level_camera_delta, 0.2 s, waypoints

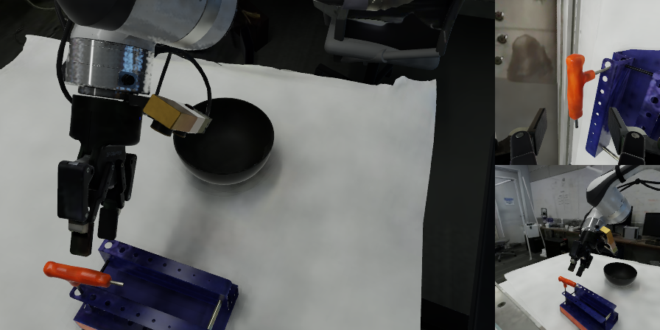R -174 451 251, -14 71 -69, 13 71 69, 62. Camera 622, 0 78 63, 100 0 0

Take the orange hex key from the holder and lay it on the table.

R497524479501500500501
